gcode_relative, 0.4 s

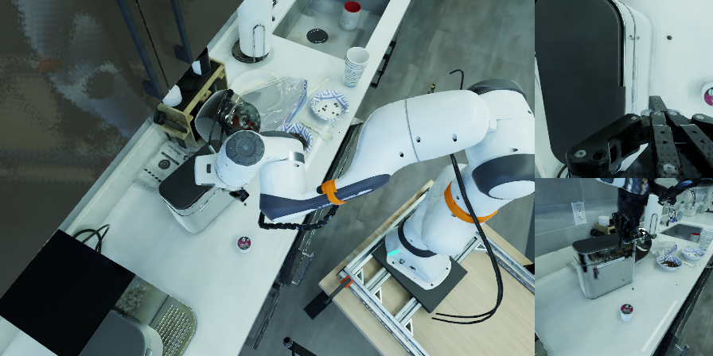R 437 395 236, 31 3 -95, -94 -14 -31, 0. Camera 49 576 1105, 35 -30 -89, -65 -76 0

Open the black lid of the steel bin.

G91 G1 X15.8 Y2.3 Z-15.7
